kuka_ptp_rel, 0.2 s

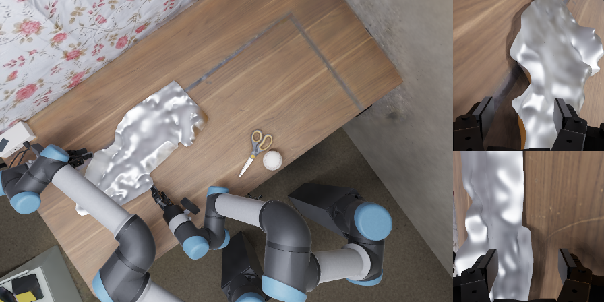R joints -133 -42 101 -196 -122 116, 502 291 55, 81 9 -58, -57 -6 -82, 52. L joints -164 -17 20 -59 -139 75, 774 416 89, -14 -83 -54, -62 -35 70, 52. Camera 412 47 1429, 5 -4 -100, -59 -81 0

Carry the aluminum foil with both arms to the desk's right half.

R: PTP_REL {A1 -0.23, A2 0.92, A3 -0.74, A4 -0.26, A5 0.19, A6 -0.21}
R: GRIP(28.4)
L: PTP_REL {A1 -0.03, A2 -1.07, A3 2.90, A4 -1.91, A5 0.07, A6 -0.15}
L: GRIP(42.0)
